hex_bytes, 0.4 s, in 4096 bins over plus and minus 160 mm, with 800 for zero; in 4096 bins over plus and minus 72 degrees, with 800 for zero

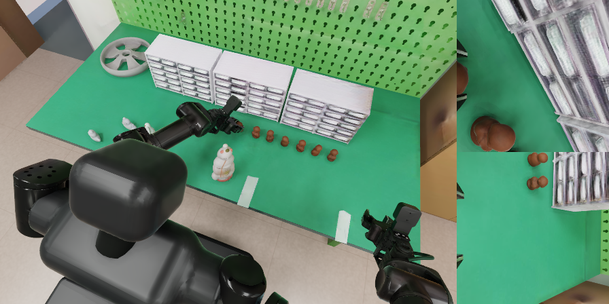R 477 846 245, 28 64 71, 93 0 -36, 53. L 46 1000 720, 58 72 39, 56 0 -83, 34. Camera 1040, 0 87 50, 100 0 0

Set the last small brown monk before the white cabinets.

8008008008008008007FF8097F27FD8008008007EF
